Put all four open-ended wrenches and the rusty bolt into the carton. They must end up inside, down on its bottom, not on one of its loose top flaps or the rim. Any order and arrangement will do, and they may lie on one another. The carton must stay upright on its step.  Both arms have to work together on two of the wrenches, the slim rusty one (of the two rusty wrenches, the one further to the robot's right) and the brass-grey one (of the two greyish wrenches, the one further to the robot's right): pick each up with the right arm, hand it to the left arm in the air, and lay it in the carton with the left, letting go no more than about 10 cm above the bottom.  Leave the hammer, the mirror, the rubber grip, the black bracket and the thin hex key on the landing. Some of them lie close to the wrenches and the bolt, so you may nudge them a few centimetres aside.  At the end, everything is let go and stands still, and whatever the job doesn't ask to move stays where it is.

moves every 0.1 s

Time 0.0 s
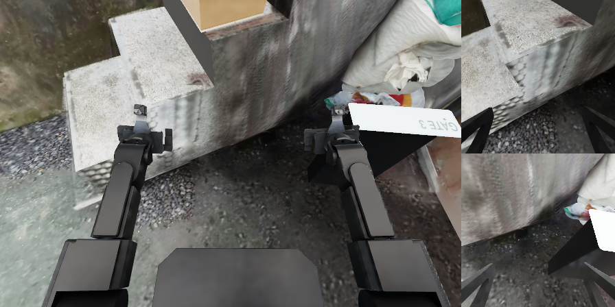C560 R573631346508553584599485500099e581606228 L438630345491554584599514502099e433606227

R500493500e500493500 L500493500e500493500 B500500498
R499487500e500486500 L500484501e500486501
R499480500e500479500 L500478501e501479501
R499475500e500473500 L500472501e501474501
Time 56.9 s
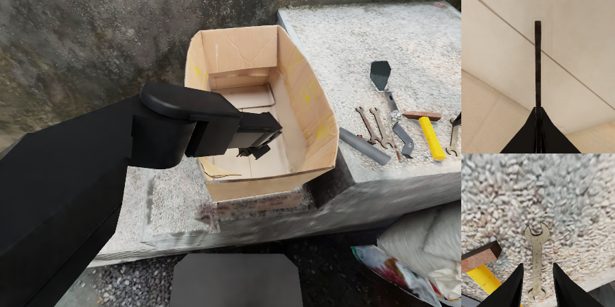C560 R648605331501600501585500447033e641533258 L509654339464593505561527426004e477558305

L497501501
L497501500
L497500500
L497501500
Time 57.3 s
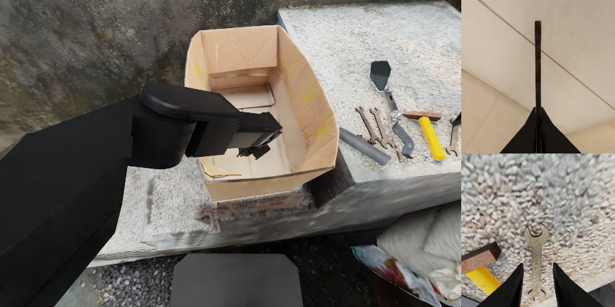C560 R648606331501600500585500447033e641533258 L509654339464593505561527426003e477558305

L497501500
L497500500
L497500500
L497501500
L497501501500499500540
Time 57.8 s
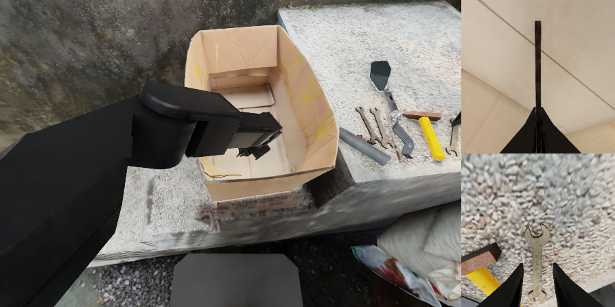C560 R648606331500600500585500447033e641533258 L509654339464593505561527426008e477558305

L497501500500499500540
L497501500500498500538
L497501500500499500518
L497501500499499500506
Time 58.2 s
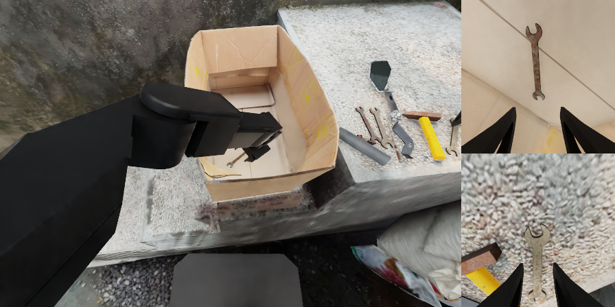C560 R648606331500600500585500447033e641533258 L509654339464593505561527426049e477558305

L497501499
L496501501
L496501501
L496489501
L496477501
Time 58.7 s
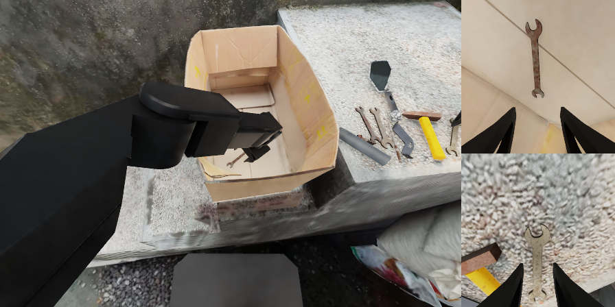C560 R648606331500600500585500447033e641533258 L509652338463593503562527426049e476556306

L499461500
L497448505
L498440504
L500439499
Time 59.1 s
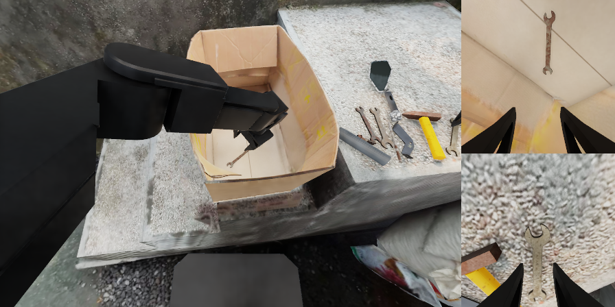C560 R648606331500600500585500447033e641533259 L508633339462593503562528427049e467545311

Re500492502 L502438498500501496500
Re500491503 L501438499500499494500
R504497499 L499440500499496489500e470454508
R504498498 L499441500499494485500e466455505
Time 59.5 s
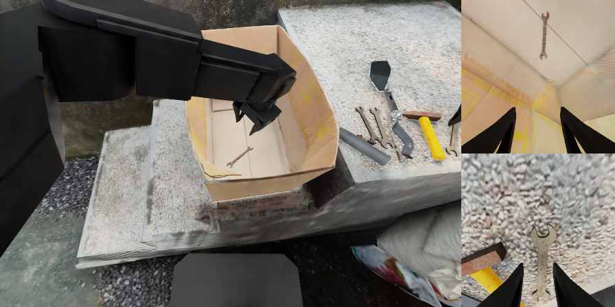C560 R646606332499600500585500448033e640531260 L510610338473596499569519430049e457530315

R503499497 L496439504501493483500
R503499497 L499442500499490478500
R502503497 L497447498499490479500
R502508497 L497450496499491480500e458478493
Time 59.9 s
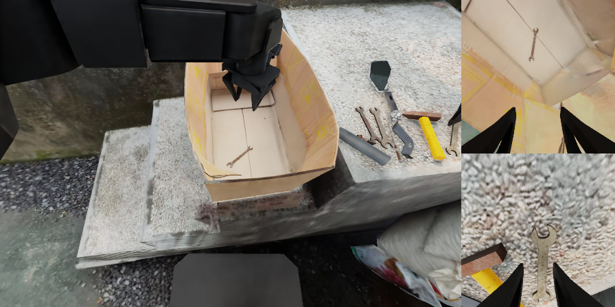C560 R646606333500600501585501447033e640531260 L510590337500600495581497441049e441521314

R502512496 L498457497500493483500e468476493
R502515495e499500503 L495462501502495489500
R500512495e499499503 L496480498500497493500
R502504496 L497492499
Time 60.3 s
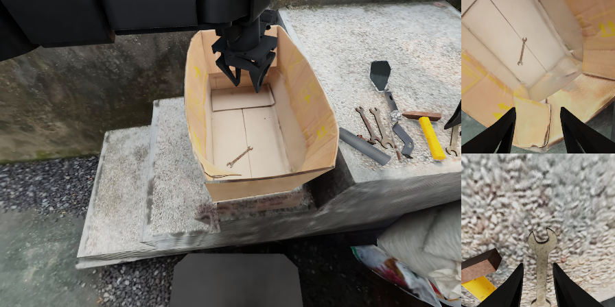C560 R646609332499600501585501447033e640531261 L510578337514599497583486446049e433515312

R500500500500500500500 L500500500500500500500 B500500500
R500500500 L500500500 B500500500
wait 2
R502501499 L498499501
R502502499
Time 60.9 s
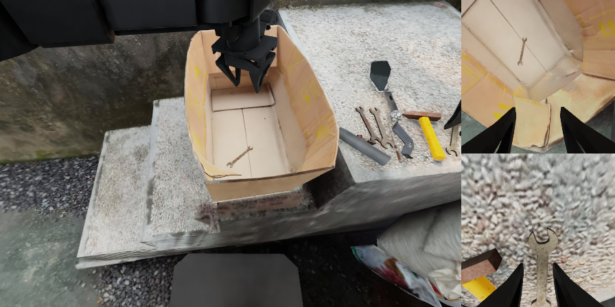C560 R646609332499600501585502447033e640531261 L510578337514599497583486446049e433515312

R502503498 L498500501
R503504498
R502504498
R502504498
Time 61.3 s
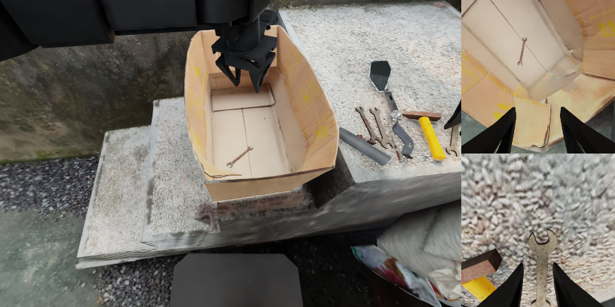C560 R646609332498600501585502447033e640531261 L510578337514599497583486446049e433515312

R502504497
R502504497
R502504497
R502504497
R502504497
R502504497
R502504497
R502504497
